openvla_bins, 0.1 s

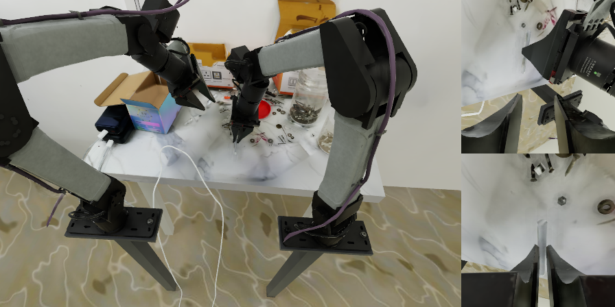R 17 -48 708, -23 50 83, 97 18 16, 7. L -64 -134 611, 54 24 81, 79 -46 -39, 32. Camera 571, 2 -62 -78

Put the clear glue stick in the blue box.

127 116 117 127 108 135 0 132 130 124 132 128 125 93
